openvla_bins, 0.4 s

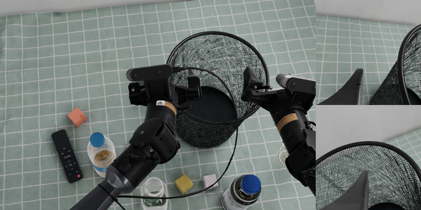R 237 -60 855, -12 -70 71, 95 13 30, 95. L 20 -60 867, 10 -55 83, 98 -9 -18, 95. Camera 1055, 0 -40 -91

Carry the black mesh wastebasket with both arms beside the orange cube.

129 124 138 128 128 128 183 130 126 137 128 129 129 183
